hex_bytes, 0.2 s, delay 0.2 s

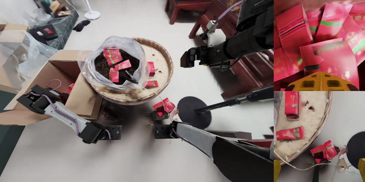R 256 262 251, -3 89 45, 100 1 4, 94. L -686 768 248, -39 90 20, 27 -9 96, 0. Camera 990, 1 91 41, 100 -1 0

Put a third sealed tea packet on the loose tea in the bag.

8008008008008008000008547F784B83A853819FFC
